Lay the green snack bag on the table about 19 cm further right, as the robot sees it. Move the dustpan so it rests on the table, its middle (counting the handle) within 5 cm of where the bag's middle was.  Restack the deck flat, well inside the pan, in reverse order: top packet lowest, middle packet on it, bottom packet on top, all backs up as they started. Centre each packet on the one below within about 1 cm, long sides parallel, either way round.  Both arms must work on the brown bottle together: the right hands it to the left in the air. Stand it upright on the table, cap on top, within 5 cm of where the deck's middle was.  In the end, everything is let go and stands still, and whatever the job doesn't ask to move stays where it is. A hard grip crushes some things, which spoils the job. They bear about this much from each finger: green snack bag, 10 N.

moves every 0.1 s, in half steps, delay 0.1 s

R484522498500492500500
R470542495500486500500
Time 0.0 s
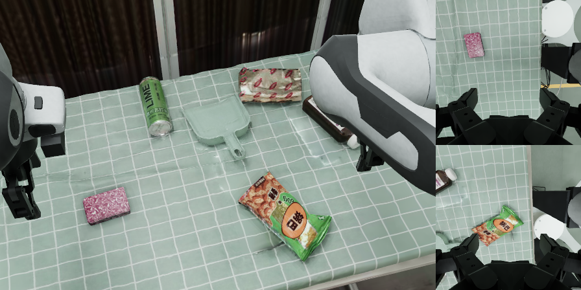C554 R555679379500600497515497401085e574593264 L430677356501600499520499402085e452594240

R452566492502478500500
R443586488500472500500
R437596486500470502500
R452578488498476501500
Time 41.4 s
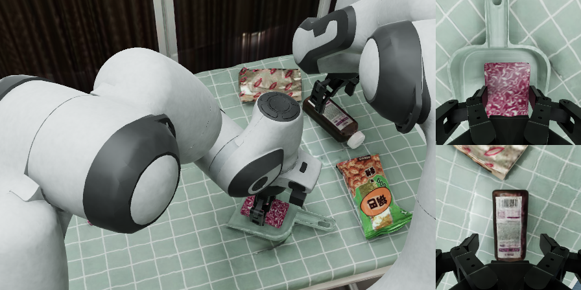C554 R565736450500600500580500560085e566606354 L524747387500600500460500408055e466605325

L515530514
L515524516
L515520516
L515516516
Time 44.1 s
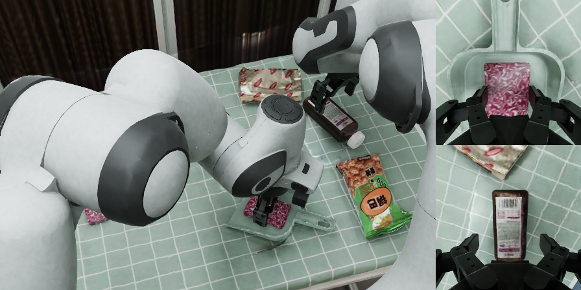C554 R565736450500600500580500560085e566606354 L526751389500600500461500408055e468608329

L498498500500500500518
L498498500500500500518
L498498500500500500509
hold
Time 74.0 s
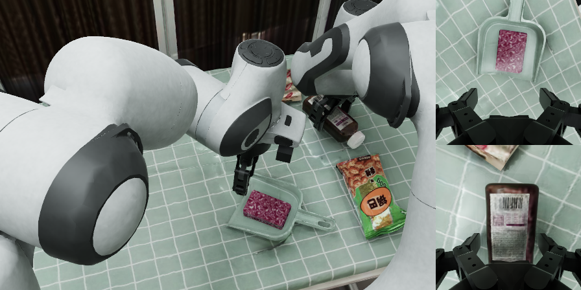C554 R566750449500600499579500561072e567612360 L512723394498600500474500403085e459595312

R501498504500500500460 L430452482
R501500504500500500460 L425448485499496496500
R501500502500500500460 L423446485499494496500
R500500502500500500460 L415442487499494496500
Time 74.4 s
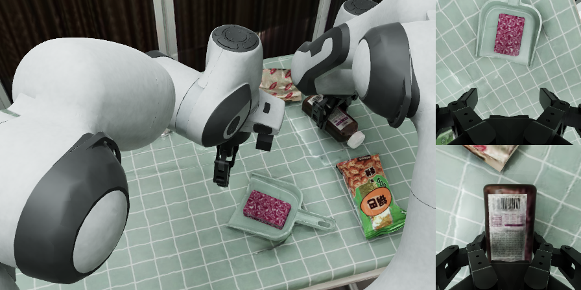C554 R566750449500600500579500561058e567612360 L503716395498600500478500402085e456591306

R500500502500500500460 L429452486499496496500
L427452486499496496500
L427450486499494496500
L419446488500494494500
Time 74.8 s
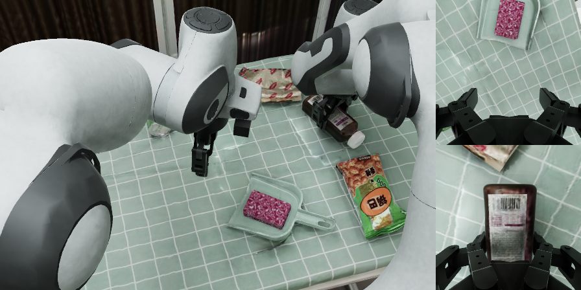C554 R566750449500600500579500561057e567612360 L493709396497600500482499402085e453589300

L433456487500496494500
L431454487500496494500
L429452486500494494500
L423446487500494494500
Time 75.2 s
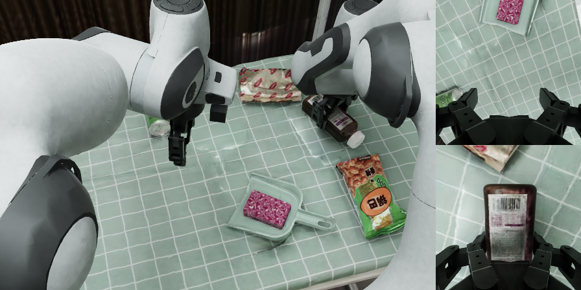C554 R566750450500600500579500561057e567612360 L482703398497600500487499401085e451588295

L437456486500496494500
R502474500 L422444491500494494500
R502448500 L407432493500492492500
R484420490489506501490 L393422498500490492500
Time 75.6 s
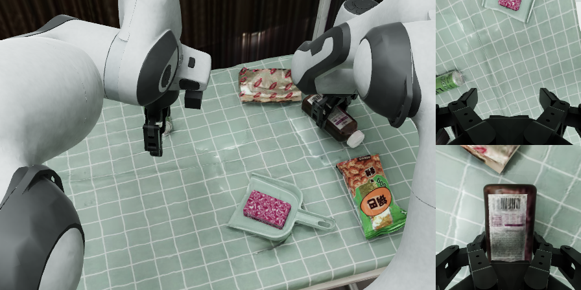C554 R566749451500600501579500561057e567611359 L471695398496600499492499400085e449586291

R465398475479514503490 L386414502502490492500
R446394462468522504490 L411428500502492492500
R431400456464530505490 L439446497502496492500
R438426462469528507490 L468466494500500492500
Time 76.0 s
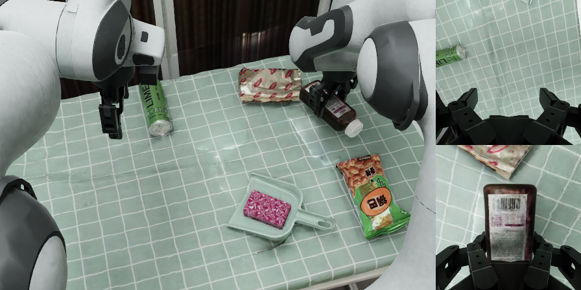C554 R561736448498599489583508556057e566608356 L454684400496600500500500400085e447586286

R432438460467530506490 L491484494500502492500
R430444458463532507490 L502492492500504492500
R441454463467528506490 L506496493500504492500
R433454464466528506490 L506498493500504492500
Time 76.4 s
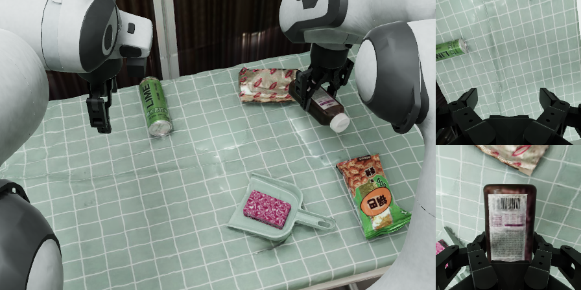C554 R552727443492597475588518543057e565607355 L452683400496600500500500400085e447585285

R424456464463530507490 L506498493500504492500
R434466469467526506490 L506498493500504492500
R425470469466528506490 L506498493500504492500
R420472465464530505490 L506498493500504492500
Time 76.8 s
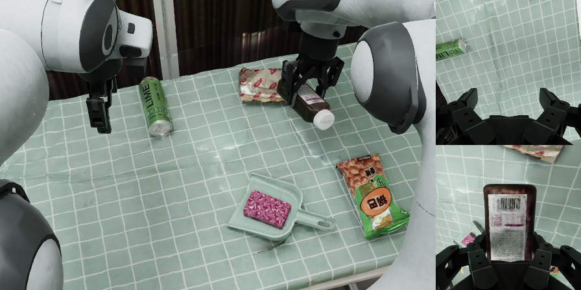C554 R544722438486592463592526530057e564608356 L453683400497600500500500400085e447585285

R429476470468526504490 L502498492500504494500
R421478468466528506490 L500498494
R414480464464530505490 L497498495
R421482468466526506490 L499498496
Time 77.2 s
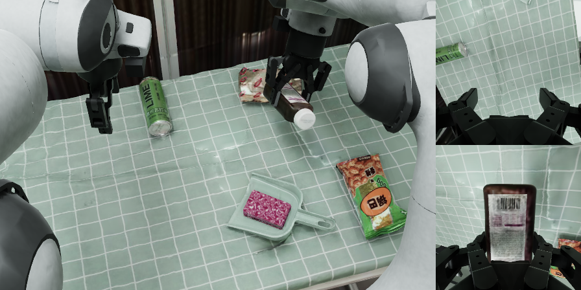C554 R534719434478585452594533514057e563610358 L453682399499600499499499400085e447585285

R416486464464526505490 L499498496
R410488463462528505490 L499498496
R418488465466526504490 L499498496
R414490464464526505490 L499498496
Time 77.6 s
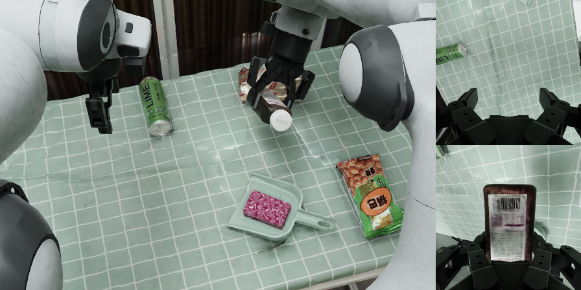C554 R523718429469576443593536497057e562613361 L453682399500600499499499400085e447585284

R409488461462528505490 L499500496
R420488465466524506490 L499502496
R417488462464524505490 L499502496
R411486459462526505490 L499504498
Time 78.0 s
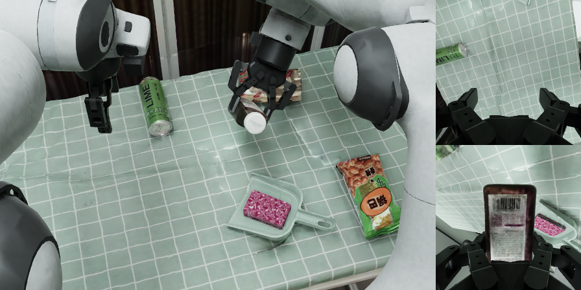C554 R512718424459566437591538481057e561616363 L453682399500600499498499400085e447585284

R421486463464524503490 L499504498
R417486461462524505490 L499504498
R412486457460526504490 L499504498
R423486460464524505490 L500504498
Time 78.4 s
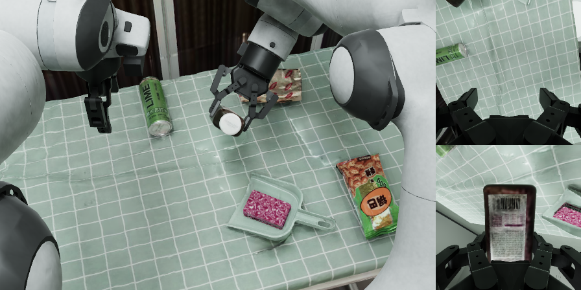C554 R500717420449554433586537465057e561619365 L453682399500600499498499400085e447585284

R421486455462524505490 L501504496
R416486450460526504490 L500504498
R425486454464522503490
R422488451462524505490
